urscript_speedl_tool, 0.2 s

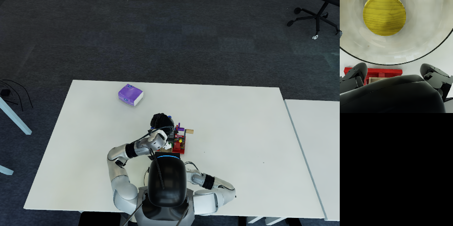R -14 993 353, -17 86 48, -98 -11 -15, 89, tips -20 29 129, -23 132 127, -50 43 60. L -31 823 480, -43 77 46, 74 0 68, 55, tips 11 49 126, 12 113 133, 45 40 55. Camera 1053, 2 83 56, 100 -3 0

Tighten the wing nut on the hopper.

speedl(in_tool([0.039, -0.002, 0.032, -0.02, 0.02, 0.01]), a=5) # right
rq_move(1) # right
set_thumb([0.000, 0.000, 0.000]) # right
set_index([0.000, 0.000, 0.000]) # right
set_middle([0.000, 0.000, 0.000]) # right
speedl(in_tool([0.000, 0.001, 0.063, 0.00, 0.00, 0.00]), a=5) # left
rq_move(91) # left
set_thumb([0.001, -0.005, 0.000]) # left
set_index([0.000, 0.000, 0.000]) # left
set_middle([0.000, 0.000, 0.000]) # left
